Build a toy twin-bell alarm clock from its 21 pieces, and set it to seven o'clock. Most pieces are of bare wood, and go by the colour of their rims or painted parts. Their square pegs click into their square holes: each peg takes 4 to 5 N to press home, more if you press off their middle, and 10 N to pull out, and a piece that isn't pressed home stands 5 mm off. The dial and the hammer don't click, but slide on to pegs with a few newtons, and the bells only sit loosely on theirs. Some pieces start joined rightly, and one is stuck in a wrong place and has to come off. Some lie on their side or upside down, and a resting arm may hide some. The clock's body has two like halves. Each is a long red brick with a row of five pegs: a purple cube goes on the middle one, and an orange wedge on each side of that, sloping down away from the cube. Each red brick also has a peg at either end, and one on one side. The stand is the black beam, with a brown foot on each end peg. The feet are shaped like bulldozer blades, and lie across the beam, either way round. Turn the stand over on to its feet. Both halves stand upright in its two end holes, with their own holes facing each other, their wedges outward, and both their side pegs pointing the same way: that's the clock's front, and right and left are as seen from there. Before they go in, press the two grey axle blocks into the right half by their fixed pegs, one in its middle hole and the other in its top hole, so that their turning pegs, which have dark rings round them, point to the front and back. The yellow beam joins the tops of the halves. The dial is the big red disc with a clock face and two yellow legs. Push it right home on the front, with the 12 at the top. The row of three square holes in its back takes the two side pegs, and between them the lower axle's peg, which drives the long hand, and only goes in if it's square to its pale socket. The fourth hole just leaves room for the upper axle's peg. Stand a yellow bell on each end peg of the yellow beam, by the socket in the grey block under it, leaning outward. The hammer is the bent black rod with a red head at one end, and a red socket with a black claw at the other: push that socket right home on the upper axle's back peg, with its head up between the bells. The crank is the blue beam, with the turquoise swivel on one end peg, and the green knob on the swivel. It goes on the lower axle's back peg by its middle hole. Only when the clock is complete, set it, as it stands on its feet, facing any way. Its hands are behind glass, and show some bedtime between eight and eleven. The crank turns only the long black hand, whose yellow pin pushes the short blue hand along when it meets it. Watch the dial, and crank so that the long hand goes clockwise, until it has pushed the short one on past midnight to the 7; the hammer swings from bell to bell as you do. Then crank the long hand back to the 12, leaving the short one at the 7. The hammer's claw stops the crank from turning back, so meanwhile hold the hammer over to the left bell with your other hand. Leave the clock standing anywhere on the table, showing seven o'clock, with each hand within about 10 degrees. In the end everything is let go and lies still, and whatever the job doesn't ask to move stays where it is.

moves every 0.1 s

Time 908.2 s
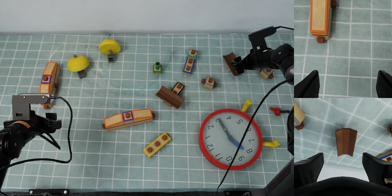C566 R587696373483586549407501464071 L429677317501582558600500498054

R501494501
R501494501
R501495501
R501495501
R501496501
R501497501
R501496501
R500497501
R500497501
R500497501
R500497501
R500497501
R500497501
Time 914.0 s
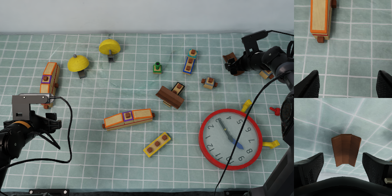C566 R585706377482586548406500466071 L429677317501582558600500498054

R498503500
R499501500
hold
hold
R500501499500500499460
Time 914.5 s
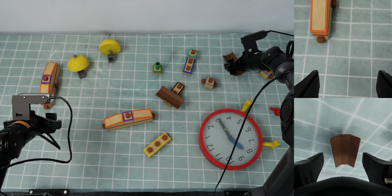C566 R585706377482586548406500466064 L429677317501582558600500498054

R500500500500500499460
R500501499500500499460
R501501499499500500462
R501501498499500500475
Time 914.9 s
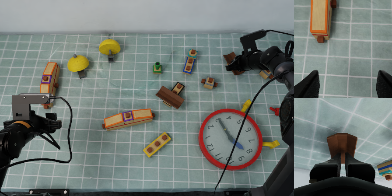C566 R584706377482586548406500465003 L429677317501582558600500498054

R500502498499500500494
R500502498
R500502498
R500502498
R500502498
R500501498
R500501498
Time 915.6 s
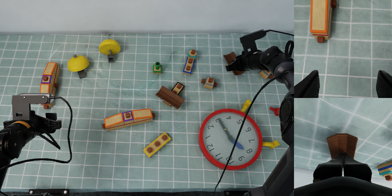C566 R584706377483586548406501465000 L429677317501582558600500498054

hold
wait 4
R500501499500500500540
R500501499500500500540
R500501499500500500540
